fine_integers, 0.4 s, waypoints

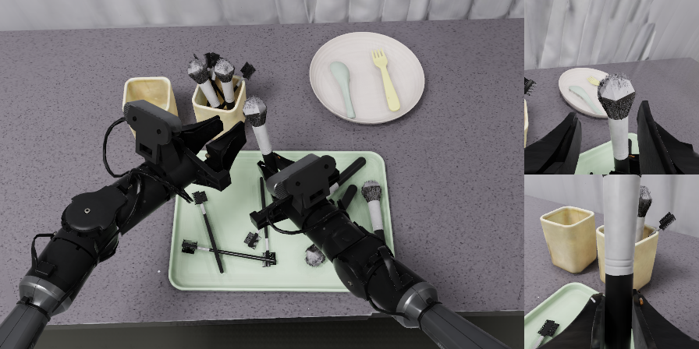R 405 -5 147, 79 55 -27, 56 -83 -2, 17. L 406 58 239, 73 -66 -20, -59 -75 29, 45. Camera 8 -2 857, 47 1 -88, 1 -100 -1
40494,-469,14750,-21444,-6415,-16214,1731,40564,5827,23901,19982,-4394,14498,4463

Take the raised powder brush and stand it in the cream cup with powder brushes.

40578,-186,17395,-20510,-6094,-17043,0,39717,4425,23752,19486,-4733,13844,4578
